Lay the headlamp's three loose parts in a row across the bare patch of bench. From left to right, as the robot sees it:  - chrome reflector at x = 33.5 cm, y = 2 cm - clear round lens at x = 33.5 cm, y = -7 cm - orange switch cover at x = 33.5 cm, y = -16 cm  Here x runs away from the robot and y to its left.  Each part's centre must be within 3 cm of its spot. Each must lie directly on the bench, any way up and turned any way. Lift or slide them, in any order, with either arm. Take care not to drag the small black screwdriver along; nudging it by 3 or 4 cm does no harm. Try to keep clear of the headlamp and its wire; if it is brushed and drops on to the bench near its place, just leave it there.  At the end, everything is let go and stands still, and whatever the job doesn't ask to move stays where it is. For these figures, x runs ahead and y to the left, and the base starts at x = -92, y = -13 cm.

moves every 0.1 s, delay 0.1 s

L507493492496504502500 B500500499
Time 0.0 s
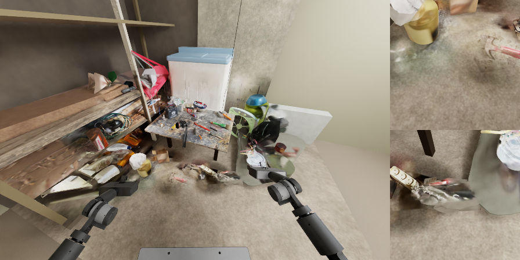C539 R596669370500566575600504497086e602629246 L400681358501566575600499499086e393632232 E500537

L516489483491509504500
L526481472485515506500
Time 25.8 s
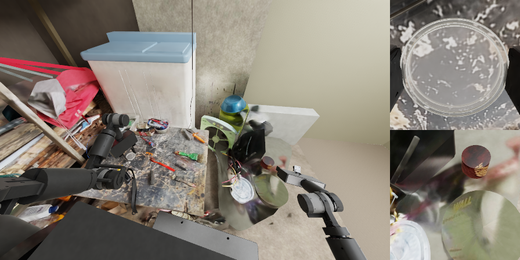C545 R630666337520566572595504469086e602627216 L395674369500600500553500585056e401612304 E516544

L505518506
L501513502
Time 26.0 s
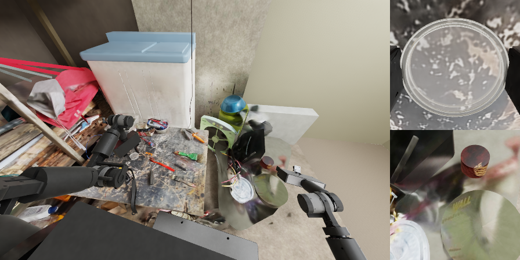C545 R630666337520566572595504469086e602627216 L397678371500600500552500585056e402611305 E516544

L500508501
L500506500
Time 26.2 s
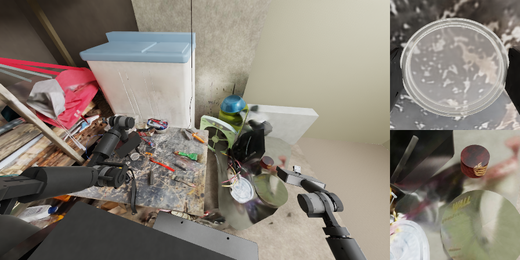C545 R630666337520566572595504469086e602627216 L397680372500600500552500585056e402610305 E516544

L500504500500499500522
L500502500500499500522
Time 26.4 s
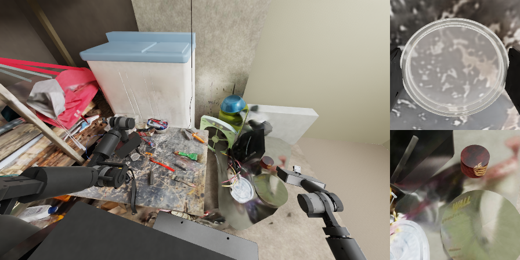C545 R630666337520566572595504469086e602627216 L397681372500600500552500586062e402611305 E516544

L500500500500500500509
hold
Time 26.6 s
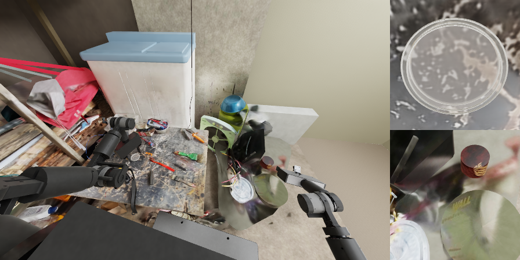C545 R630666337520566572595504469086e602627216 L397681372500600500551500586077e402611305 E516544

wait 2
L500489500500500500494
L500478500500500500494
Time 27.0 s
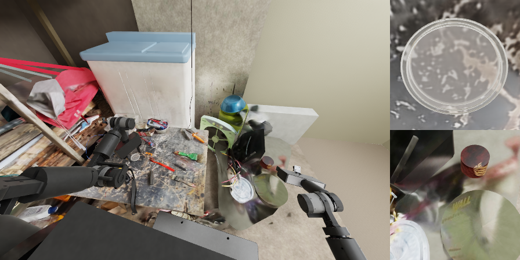C545 R630666337520566572595504469086e602627216 L397681372500600500552500586076e402611305 E516544

L487469492503502503500
L474463483505504506500
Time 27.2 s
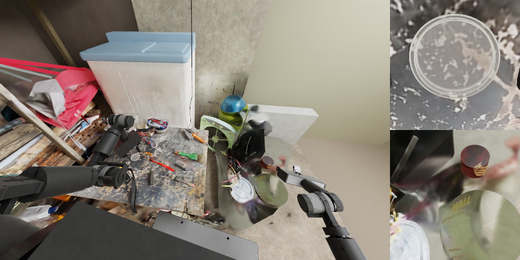C545 R630666337520566572595504469086e602627216 L396675372499600502552499585073e402611305 E516544

L461476471507506509500
L453489466508507510500
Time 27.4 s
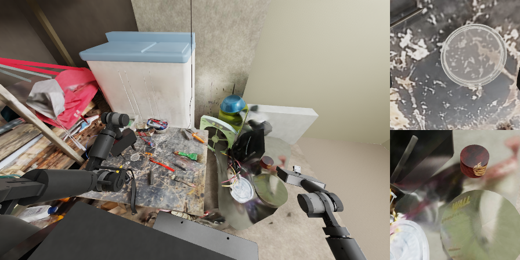C545 R630666337520566572595504469086e602627216 L390668368494600507556497583072e400615300 E516544

L449497462508507511500
L449499463509507512500
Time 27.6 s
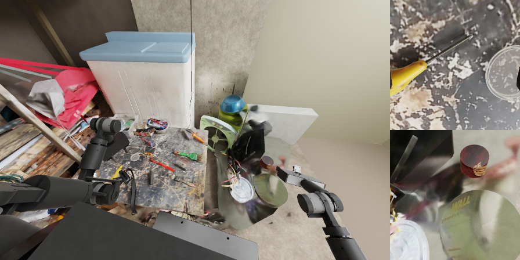C545 R630666337520566572595504469086e602627216 L380666360487598514561497580072e396620290 E516544

L449500463508507512500
L449500464508507511500
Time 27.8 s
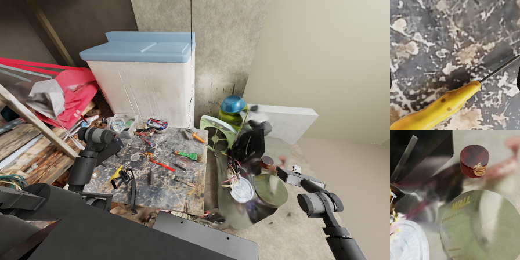C545 R630666337520566572595504469086e602627216 L369666353480596521565497576072e391624278 E516544

L450505468508507511500
L451510471508507511500e496502439
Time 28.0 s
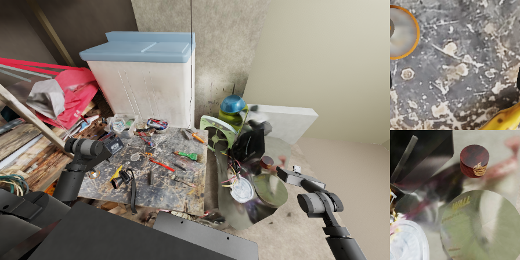C545 R630666337520566572595504469086e602627216 L358666346473592528569498572072e387626265 E516544

L468517485504504506500e504501466
L484522499
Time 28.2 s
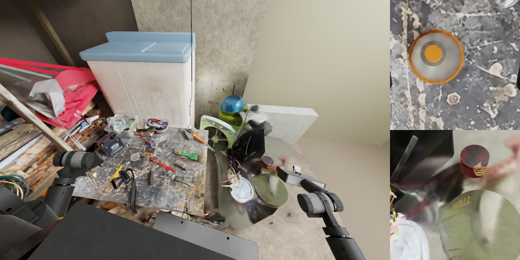C545 R630666337520566572595504469086e602627216 L349668341468588534572499569072e386626254 E516544

L494512504
L498502501
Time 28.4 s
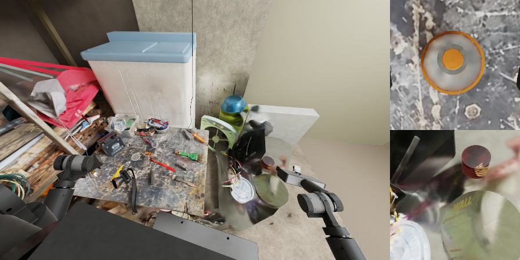C545 R630666337520566572595504469086e602627216 L346673341468588534573500569072e386626253 E516544

hold
hold
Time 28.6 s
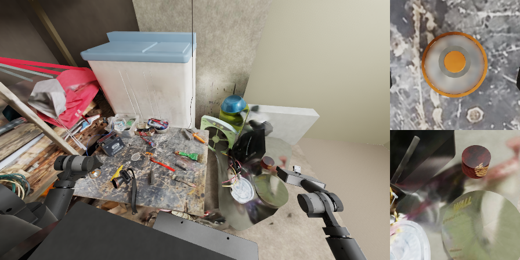C545 R630666337520566572595504469086e602627216 L346673341468588534573500569072e386626253 E516544

hold
L500509501
L499518502
L497518503
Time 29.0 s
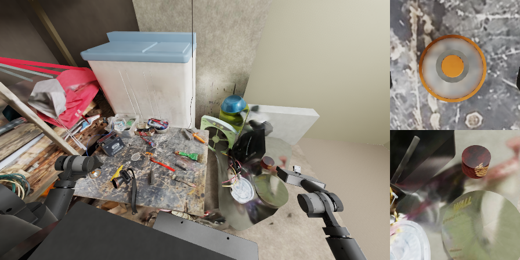C545 R630666337520566572595504469086e602627216 L346675342468588535573499569072e386626252 E516544

L496514504
L496509503
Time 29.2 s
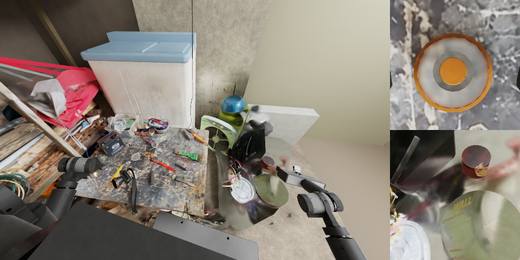C545 R630666337520566572595504469086e602627216 L345679343468588535573499569072e386626252 E516544

L497505502
L499502501e508502503
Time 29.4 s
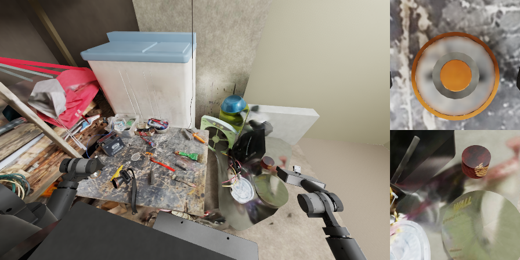C545 R630666337520566572595504469086e602627216 L344681343468588534573500569072e386626253 E516544

L500501501e509502504
L501501501500500500461
